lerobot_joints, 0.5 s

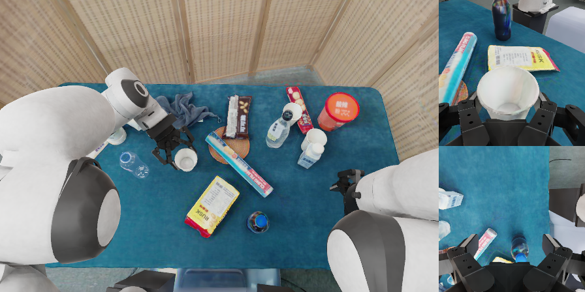R joints 1 -41 0 -154 0 113 46, 328 -244 305, 0 1 -100, -100 1 0, 85. L joints -3 34 9 -107 -39 93 111, 470 147 99, -53 -62 -58, -76 64 1, 65. Camera 244 13 849, 36 3 -93, 11 -99 1
{"right_j1.pos": 1.0, "right_j2.pos": -40.9, "right_j3.pos": -0.3, "right_j4.pos": -154.1, "right_j5.pos": 0.4, "right_j6.pos": 113.1, "right_j7.pos": 45.8, "right_grip.pos": 100, "left_j1.pos": -3.1, "left_j2.pos": 34.2, "left_j3.pos": 8.8, "left_j4.pos": -107.5, "left_j5.pos": -39.1, "left_j6.pos": 92.8, "left_j7.pos": 111.1, "left_grip.pos": 76}

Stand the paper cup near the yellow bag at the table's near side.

{"right_j1.pos": 1.0, "right_j2.pos": -40.9, "right_j3.pos": -0.3, "right_j4.pos": -154.1, "right_j5.pos": 0.4, "right_j6.pos": 113.1, "right_j7.pos": 45.8, "right_grip.pos": 100, "left_j1.pos": -6.3, "left_j2.pos": 22.3, "left_j3.pos": 8.4, "left_j4.pos": -119.1, "left_j5.pos": -30.1, "left_j6.pos": 90.1, "left_j7.pos": 116.0, "left_grip.pos": 76}
